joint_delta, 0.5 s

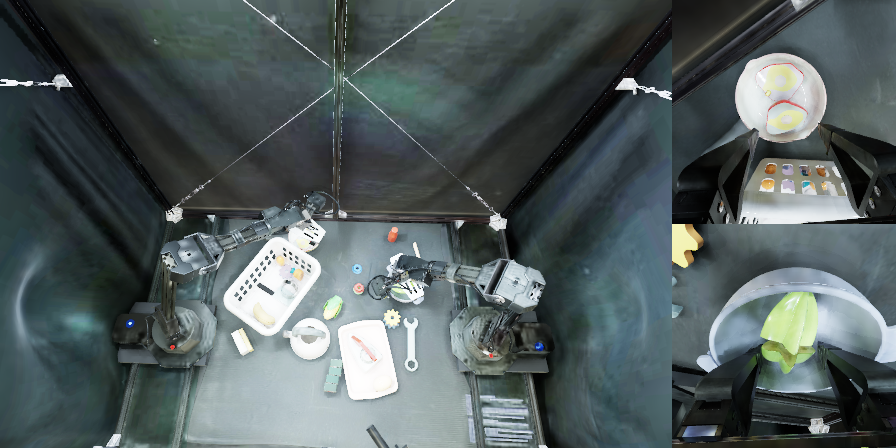R joints -32 8 35 -12 57 -47, 178 -255 29, 7 -25 -97, 92 39 -4, 54. L joints 38 24 -3 11 59 -29, 320 106 82, 22 -4 -97, -47 -88 -7, 60. Camera -228 1 1248, 45 0 -89, 2 -100 1

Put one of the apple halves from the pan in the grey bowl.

R501503496503519496495 L500500500500500500501
